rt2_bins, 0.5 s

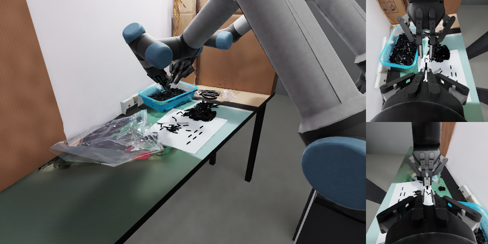R 710 51 196, 0 77 -64, 100 -1 0, 19. L 709 110 182, 1 -54 -84, -100 0 0, 5. Camera 87 813 549, 52 -69 -50, -80 -60 0

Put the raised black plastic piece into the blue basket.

0 128 133 127 128 128 128 198 128 128 128 128 128 128 255
